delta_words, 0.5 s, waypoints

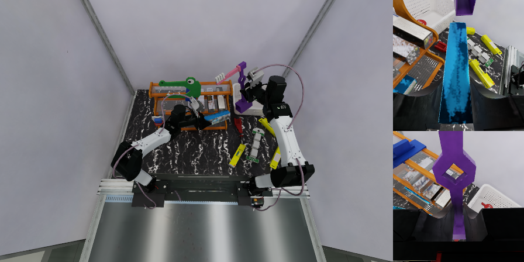R 231 589 569, -49 26 83, 82 -18 54, 16. L 61 730 475, 92 17 35, 39 -26 -89, 37. Camera 975, -1 87 49, 100 1 0

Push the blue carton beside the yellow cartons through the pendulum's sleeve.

R right 0 close 16 L right 21 up 20 near 5 tipaway 1 cw 9 tipright 2 close 10
